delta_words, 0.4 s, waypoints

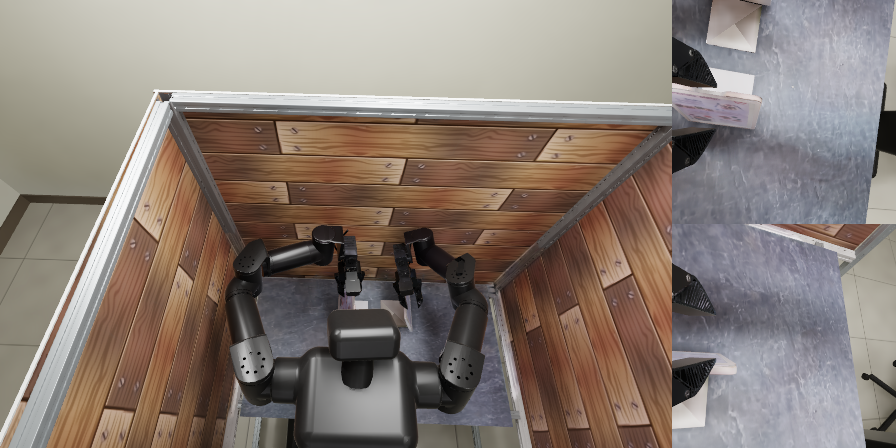R 312 1372 443, 28 84 -46, -96 29 -5, 39. L 60 1289 462, 3 97 -24, -100 2 -7, 39. Camera 1630, 1 86 51, 100 -1 0

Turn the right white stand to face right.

R right 48 up 26 near 2 tipnear 1 ccw 8 tipright 1 open 1 L left 1 up 2 tipaway 0 open 1
